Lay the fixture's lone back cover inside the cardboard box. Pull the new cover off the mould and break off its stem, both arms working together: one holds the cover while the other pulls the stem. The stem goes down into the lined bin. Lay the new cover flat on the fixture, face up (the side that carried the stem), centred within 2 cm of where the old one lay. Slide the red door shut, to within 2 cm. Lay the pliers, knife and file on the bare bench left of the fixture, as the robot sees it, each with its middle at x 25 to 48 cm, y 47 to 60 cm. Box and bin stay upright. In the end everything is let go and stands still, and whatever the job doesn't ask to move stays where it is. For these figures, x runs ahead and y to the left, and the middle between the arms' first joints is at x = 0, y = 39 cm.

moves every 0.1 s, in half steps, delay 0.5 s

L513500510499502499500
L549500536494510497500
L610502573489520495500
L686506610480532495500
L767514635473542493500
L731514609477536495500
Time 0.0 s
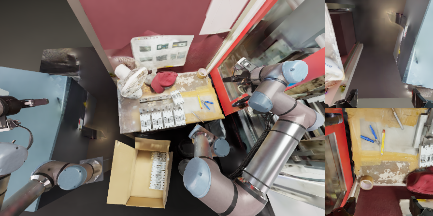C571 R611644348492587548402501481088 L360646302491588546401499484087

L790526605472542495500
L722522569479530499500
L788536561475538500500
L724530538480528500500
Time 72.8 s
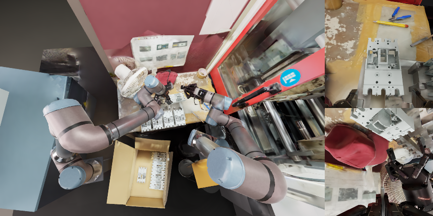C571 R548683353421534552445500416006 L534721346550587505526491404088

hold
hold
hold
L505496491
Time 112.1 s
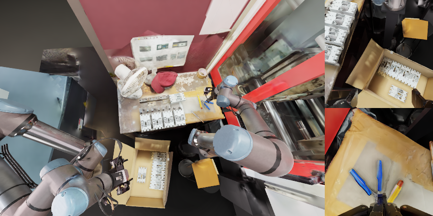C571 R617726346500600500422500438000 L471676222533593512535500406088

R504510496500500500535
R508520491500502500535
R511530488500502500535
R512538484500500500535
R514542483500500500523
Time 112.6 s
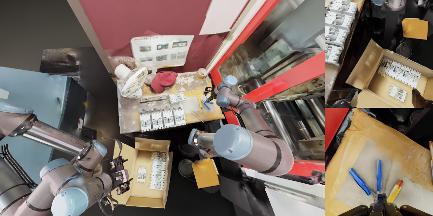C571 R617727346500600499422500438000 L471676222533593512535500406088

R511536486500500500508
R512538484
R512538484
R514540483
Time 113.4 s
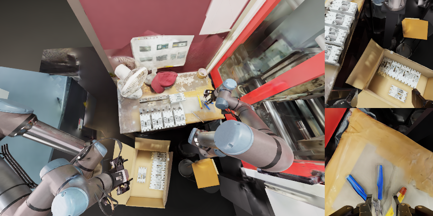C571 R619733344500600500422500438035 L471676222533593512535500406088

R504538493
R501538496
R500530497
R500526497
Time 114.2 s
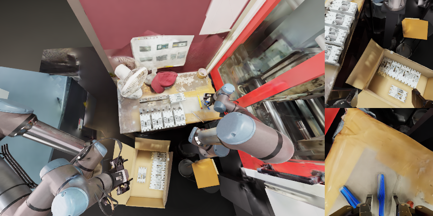C571 R622742341500600500422500438035 L471676222533593512535500406088

R499506499
R499504499500500500477
R499502499500500500490
R499502499500500500490
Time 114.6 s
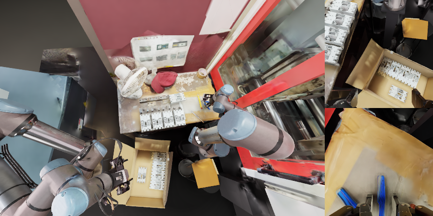C571 R622744341500600500422500438035 L471676222533593512535500406088

R499502499500500500490
hold
hold
hold
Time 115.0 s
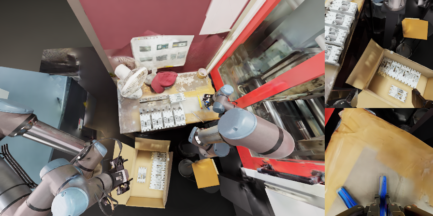C571 R622745341500600500422500438010 L471676222533593512535500406088

hold
R499490499
R499478499
R499466499
R500456500
R500450500
R500452500
R500462500
R500474500
R501484501
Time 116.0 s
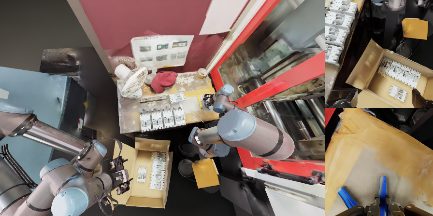C571 R622743341500600499422499438010 L471676222533593512535500406088

R501492501
R500494503
hold
hold
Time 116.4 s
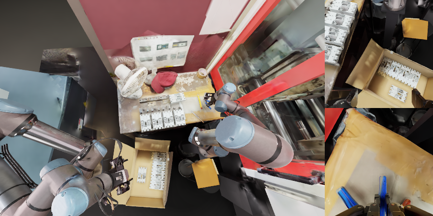C571 R622738340500600499422499438010 L471676222533593512535500406088

hold
hold
hold
hold
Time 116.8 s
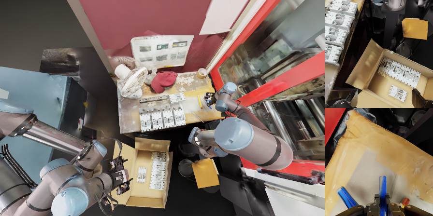C571 R622736341500600499422500438010 L471676222533593512535500406088

R487492502
R455468509500492500490
R404430516500484500490
R347386514500476500490
R301348499500470500490
R332372493500474500490
R314356468500472500490
R315352444499472499490
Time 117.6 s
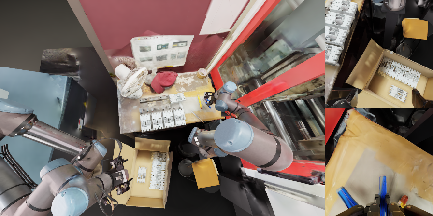C571 R620735341500600500422500437010 L471676222533593512535500406088

R322354428499472499490
R354376429499476499490
R401412444500484500490
R441446463500490500490
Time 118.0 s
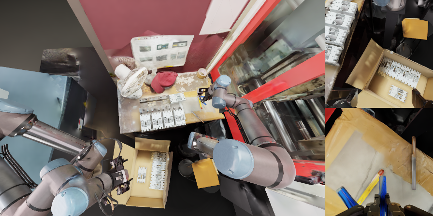C571 R600720343500600500429500429010 L471676222533593512535500406088

R470472479
R486486489
R494494494
R497498497
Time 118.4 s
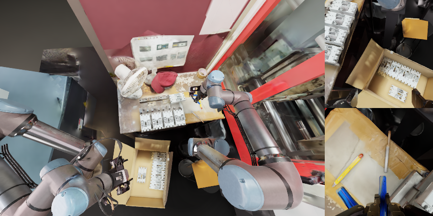C571 R580704336500600499438500422010 L471676222533593512535500406088

hold
hold
hold
R493498504
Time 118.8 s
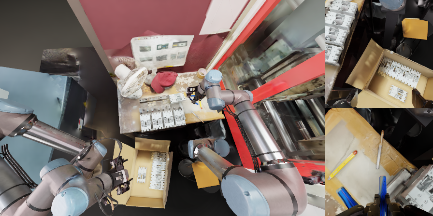C571 R574699332501600499440500420010 L471676222533593512535500406088

R471492513500494500490
R431482525500486500490
R383474535500476500490
R328468540500466500490
R272468535500458500490
R219472521500450500490
R268482510500460500490
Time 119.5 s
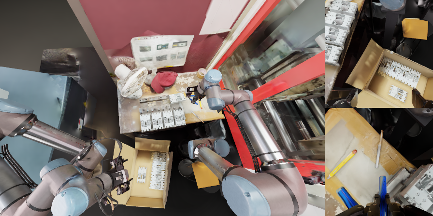C571 R573698333500600499441500419010 L471676222533593512535500406088

R235490484500456500490
R205502449500454500490
R260504452500464500490
R228514416500460500490
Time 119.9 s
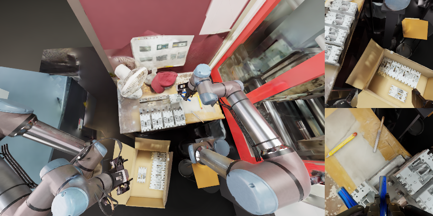C571 R554694337500600500452500412010 L471676222533593512535500406088

R301514430500470500490
R269524394500466500490
R248532360500462500490
R297530379500468500490
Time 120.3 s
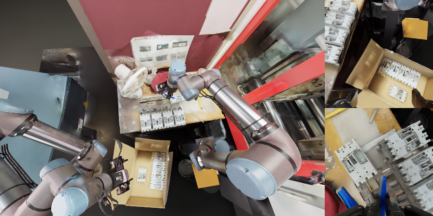C571 R522692337500600500469500405010 L471676222533593512535500406088

R289536353500466500490
R305540342500468500490
R322540342500472500490
R359534367500476500490
